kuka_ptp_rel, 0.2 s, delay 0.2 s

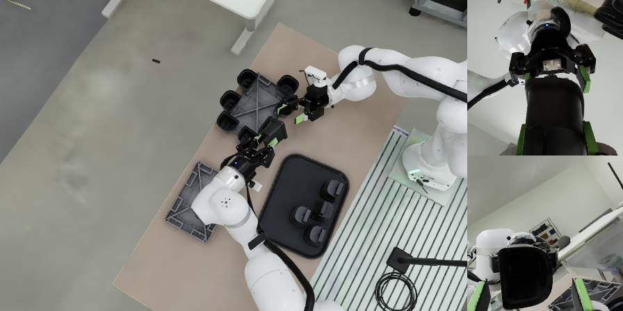R joints 31 11 -33 -144 123 77 -117, 533 -180 220, 38 86 33, 82 -16 -55, 77. L joints 1 25 -29 -101 -83 113 -86, 548 -79 231, -18 -98 -12, 86 -9 -51, 46. Camera 465 289 1528, 11 -19 -97, -86 -51 0

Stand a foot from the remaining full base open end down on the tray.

R: PTP_REL {A1 0.12, A2 -6.41, A3 -0.17, A4 0.21, A5 -5.80, A6 13.78, A7 6.32}
R: GRIP(76.1)
L: PTP_REL {A1 -1.22, A2 -6.63, A3 1.85, A4 -3.66, A5 11.27, A6 1.48, A7 -5.52}
L: GRIP(5.5)
